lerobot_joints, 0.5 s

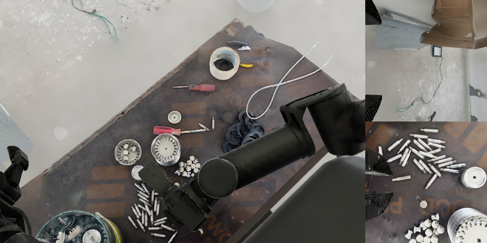R joints -16 -24 69 -101 -103 19 -81, 201 1 78, 6 1 -100, -5 -100 -1, 27. L joints -11 10 -3 -103 7 53 -5, 593 230 249, 81 -12 -57, -15 -99 0, 105. Camera 165 29 995, 21 -23 -95, -73 -68 0
{"right_j1.pos": -16.1, "right_j2.pos": -23.5, "right_j3.pos": 68.7, "right_j4.pos": -101.1, "right_j5.pos": -103.0, "right_j6.pos": 18.7, "right_j7.pos": -81.2, "right_grip.pos": 26, "left_j1.pos": -10.6, "left_j2.pos": 9.9, "left_j3.pos": -2.7, "left_j4.pos": -103.5, "left_j5.pos": 6.9, "left_j6.pos": 53.2, "left_j7.pos": -5.4, "left_grip.pos": 100}

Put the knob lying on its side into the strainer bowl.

{"right_j1.pos": -12.5, "right_j2.pos": -24.1, "right_j3.pos": 73.2, "right_j4.pos": -100.7, "right_j5.pos": -100.7, "right_j6.pos": 13.4, "right_j7.pos": -79.1, "right_grip.pos": 27, "left_j1.pos": -10.6, "left_j2.pos": 9.9, "left_j3.pos": -2.7, "left_j4.pos": -103.5, "left_j5.pos": 6.9, "left_j6.pos": 53.2, "left_j7.pos": -5.4, "left_grip.pos": 100}
